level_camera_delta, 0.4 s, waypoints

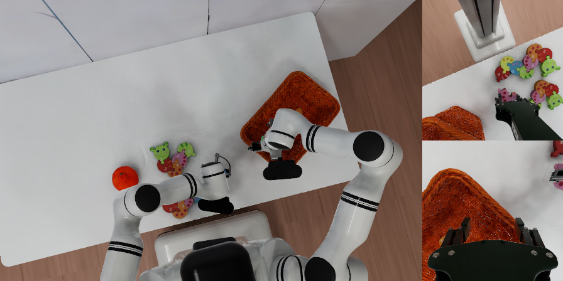R 164 1279 150, 0 100 1, -100 0 -7, 62. L 18 1371 90, 3 99 12, -98 0 17, 50. Camera 1417, 0 99 13, 100 0 0

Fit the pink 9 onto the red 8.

R499500500500500500501 L530509456500511500488
